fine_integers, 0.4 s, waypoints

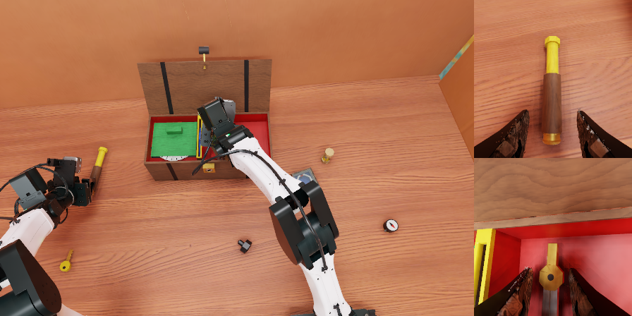R 535 -11 107, 61 14 -78, -7 -97 -22, 32. L 433 382 65, 69 -13 -72, -18 -98 0, 49. Camera 62 -36 909, 43 -3 -90, -9 -100 -1
53508,-1058,10742,-27905,2036,-9380,3162,43290,38195,6495,28350,-2522,11545,4950

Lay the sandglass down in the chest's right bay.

52964,-1506,16977,-26898,2540,-10302,3050,43266,38200,6500,28350,-2522,11543,5008
